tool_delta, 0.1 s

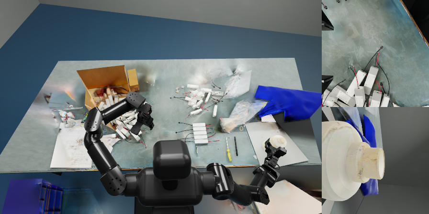R 855 1266 426, 54 17 82, 83 0 -55, 85. L -89 1135 492, 0 100 0, -87 0 49, 70. Camera 1373, 1 87 49, 100 -1 0

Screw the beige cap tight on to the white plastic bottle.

R497497503499499501460 L500500500500500500501
